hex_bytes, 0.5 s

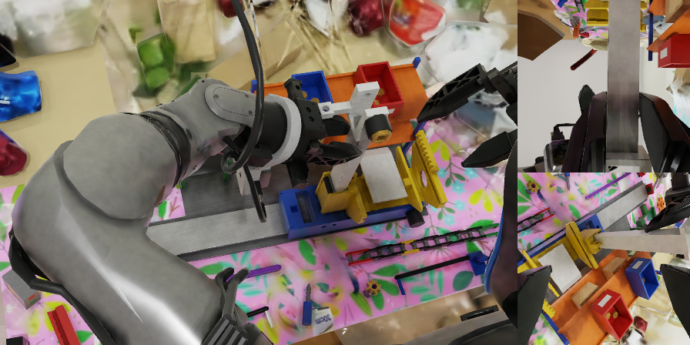R 243 500 300, -65 74 -19, -76 -61 23, 80. L 144 522 303, 85 50 19, -23 0 97, 22. Camera 715, 9 89 45, 100 -10 0

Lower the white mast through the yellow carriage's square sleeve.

80080080080080080003E807801804800800800E3C
